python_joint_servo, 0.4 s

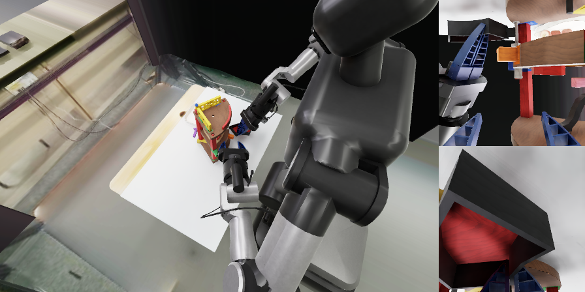R joints -27 -62 65 -115 -28 35 112, 298 -128 54, 32 39 -86, -77 63 0, 4. L joints -5 56 -52 -123 31 7 -86, 275 9 171, 46 -80 -39, 87 50 1, 54. Camera 104 436 910, 24 -45 -86, -88 -47 0
right.servo_j([-0.466, -1.080, 1.137, -2.015, -0.488, 0.616, 1.961])
right.gripper.move(0.004)
left.servo_j([-0.089, 0.974, -0.900, -2.138, 0.537, 0.127, -1.495])
left.gripper.move(0.054)

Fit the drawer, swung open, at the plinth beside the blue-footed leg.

right.servo_j([-0.465, -1.081, 1.136, -2.015, -0.487, 0.616, 1.960])
right.gripper.move(0.015)
left.gripper.move(0.055)
